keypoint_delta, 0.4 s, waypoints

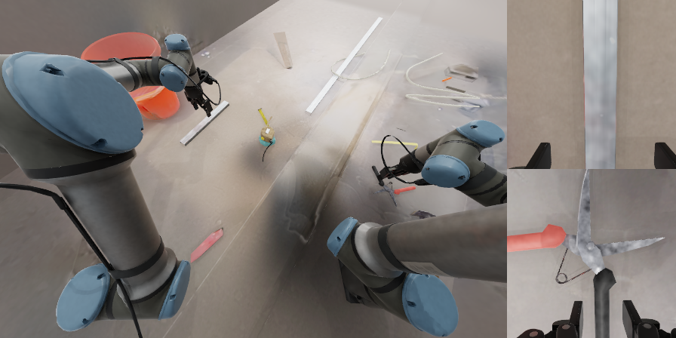R 587 611 249, 0 100 0, -99 0 -11, 38. L -273 577 607, 0 100 0, 82 0 -57, 87. Camera 650, -1 90 43, 100 1 0

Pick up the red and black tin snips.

R500523499504500501495500500 L500500500496500503504500498
